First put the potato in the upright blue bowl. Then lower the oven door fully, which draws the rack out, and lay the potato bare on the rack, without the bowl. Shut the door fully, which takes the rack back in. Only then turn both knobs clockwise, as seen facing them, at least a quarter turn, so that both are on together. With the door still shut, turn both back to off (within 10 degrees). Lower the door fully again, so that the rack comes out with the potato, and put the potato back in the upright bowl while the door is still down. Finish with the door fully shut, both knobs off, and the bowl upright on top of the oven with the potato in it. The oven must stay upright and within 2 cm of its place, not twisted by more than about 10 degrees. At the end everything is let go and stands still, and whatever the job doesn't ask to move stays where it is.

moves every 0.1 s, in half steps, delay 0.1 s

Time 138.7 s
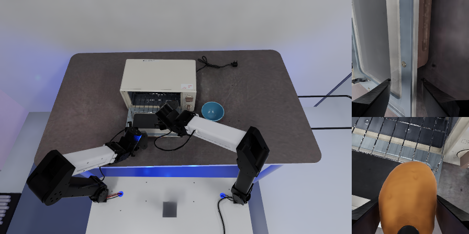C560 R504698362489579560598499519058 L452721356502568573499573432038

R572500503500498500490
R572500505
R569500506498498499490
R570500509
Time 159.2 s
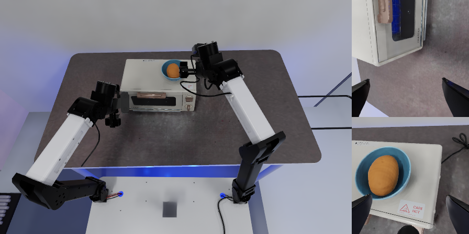C560 R525648392472566569596522518087 L442672366501578562499562422087

hold
hold
hold
hold
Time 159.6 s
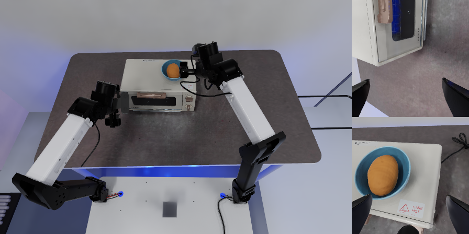C560 R525648392472566569596522517087 L442672366501578562499562422087

hold
hold
hold
hold
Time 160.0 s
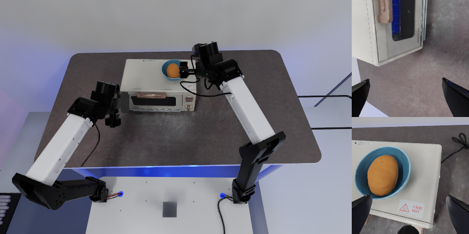C560 R525648392472566569596522517087 L442672366501578562499562422087

hold
hold
hold
hold
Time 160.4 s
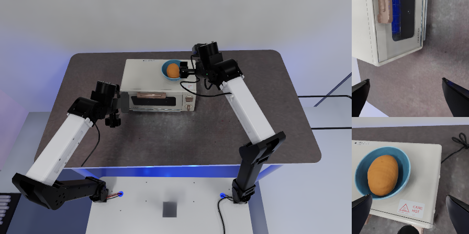C560 R525648392472566569596522517087 L442672366501578562499562422087

done
